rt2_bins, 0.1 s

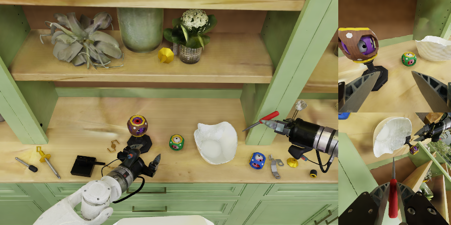R 533 -349 242, 63 73 -29, -50 66 56, 16. L 521 42 68, 79 -48 -37, -53 -85 -3, 75. Camera 2 2 909, 65 -4 -76, -3 -100 2

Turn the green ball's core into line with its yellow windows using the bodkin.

0 128 128 128 128 128 128 255 129 119 126 127 124 137 37
